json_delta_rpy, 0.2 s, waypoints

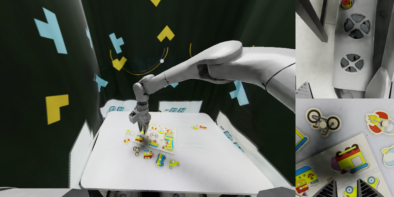R 327 51 66, -1 0 -100, 67 75 -1, 30. L -117 216 -151, 24 -1 -97, 12 -99 4, 119. Base. Camera -118 24 598, 86 -1 -51, 0 -100 1

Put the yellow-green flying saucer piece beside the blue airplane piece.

{"right": {"position": {"x": 8.0, "y": -30.6, "z": -1.2}, "rotation": {"roll": -0.9, "pitch": -1.2, "yaw": -0.7}}, "left": {"position": {"x": 0.1, "y": -0.1, "z": 0.1}}, "base": {"forward": -0.1, "left": -0.1, "turn_left": 0.0}}
